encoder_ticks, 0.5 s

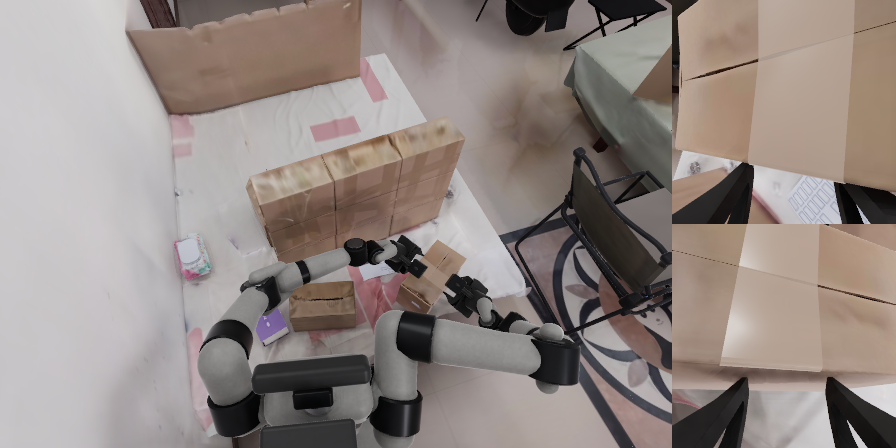R joints -31 108 -75 -106 34 -35 -6, 301 -407 161, 71 34 -62, 64 -68 36, 49. L joints -47 -9 -70 -71 -19 2 -42, 398 -318 165, 1 -70 -71, -57 58 -58, 49. Camera -116 -43 1228, 54 -3 -84, -9 -100 -2
1691,3275,1191,841,2438,1647,1981,49,1509,1948,1253,1242,1828,2072,1575,49

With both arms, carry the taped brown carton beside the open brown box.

1669,3293,1132,710,2335,1682,2063,50,1494,2132,1182,973,1882,2165,1627,50
